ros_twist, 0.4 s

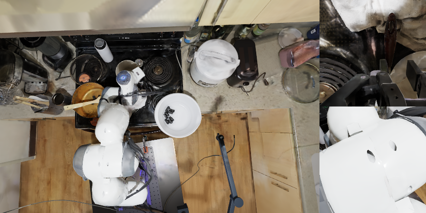R 587 -138 77, 17 -6 -98, 31 95 0, 30. Camera 261 -240 1250, 12 -2 -99, -19 -98 0

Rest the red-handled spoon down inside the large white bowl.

twist: {linear: {x: -0.023, y: -0.017, z: -0.017}, angular: {x: 0.30, y: -0.27, z: 0.12}}
gripper: {position: 0.030}
